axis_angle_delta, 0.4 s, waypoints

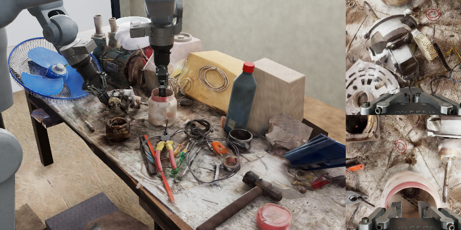R 523 -76 78, -1 0 -100, 60 80 -1, 24. L 431 106 11, 33 -26 -91, -91 -33 -24, 4. Camera -109 -893 627, 55 66 -51, 77 -64 0

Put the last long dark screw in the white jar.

right position: 0.1 -0.5 5.4; rotation: -0.40 -0.91 0.14 1.0; gripper: 2.4
left position: -1.0 1.0 0.8; rotation: 0.80 -0.09 -0.59 0.7; gripper: 0.0
